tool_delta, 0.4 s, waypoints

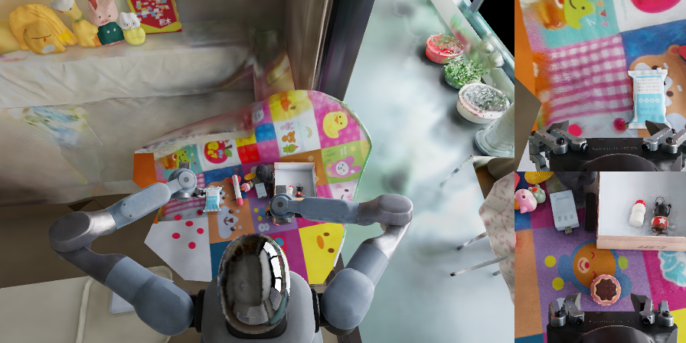R 68 1271 516, 0 96 27, 100 0 2, 69. L -315 1196 578, -14 95 27, 99 13 5, 102. Camera 1348, -2 86 50, 100 2 0

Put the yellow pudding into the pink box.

R497500546500499500501 L500500500500500500501
